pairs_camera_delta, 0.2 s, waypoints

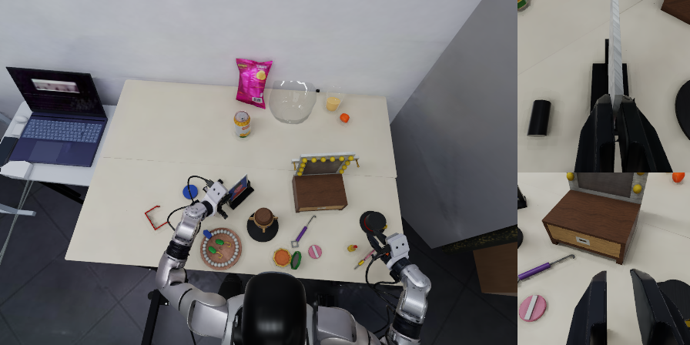R 341 184 827, -38 -58 71, 91 -38 18, 18. L -102 76 955, 58 -32 75, 71 65 -28, 3. Camera 1001, 1 -40 -92

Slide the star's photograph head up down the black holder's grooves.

R: position x=+0 y=+0 z=+0 rotation rx=+0.0 ry=+0.1 rz=+0.0 grip=+1 | L: position x=-2 y=+3 z=+4 rotation rx=-0.4 ry=-0.5 rz=+0.2 grip=+14
